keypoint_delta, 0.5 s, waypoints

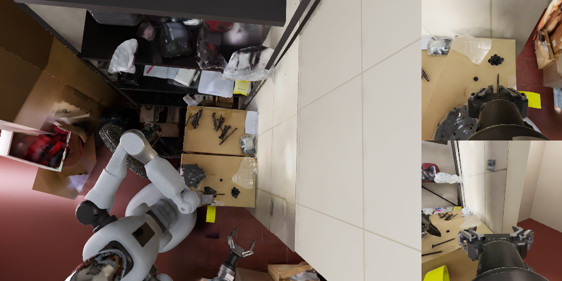R 184 1236 -327, 52 29 81, 84 0 -54, 102. L 31 1321 -142, 46 89 2, 5 0 -100, 13. Camera 1415, 0 99 12, 100 0 0

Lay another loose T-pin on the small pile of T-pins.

L501517493497500486502501495
